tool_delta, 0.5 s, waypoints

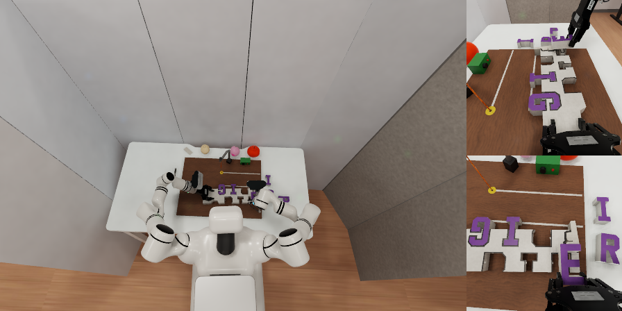R 139 1374 438, -2 96 27, 100 1 3, 36. L -111 1395 490, 66 75 2, 2 1 -100, 44. Camera 1452, 1 88 48, 100 -1 0

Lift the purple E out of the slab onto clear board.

R545567512498500502489 L491502501500497500499
